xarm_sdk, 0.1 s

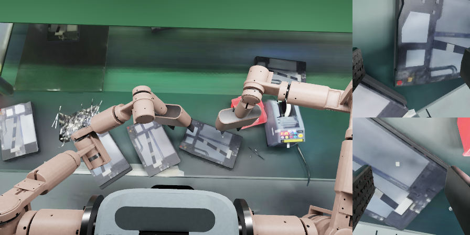R 374 -233 107, 0 0 -100, 23 -97 0, 60. L 377 -38 104, -5 -42 -91, -22 -88 42, 81. Camera 46 -11 1159, 33 0 -94, 3 -100 1
right.set_servo_cartesian([374.4, -232.6, 106.6, -179.9, 0.2, 13.6])
right.set_gripper_position(622)
left.set_servo_cartesian([376.9, -38.3, 104.3, 155.3, -2.9, -12.9])
left.set_gripper_position(841)

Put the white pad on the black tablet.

finish()
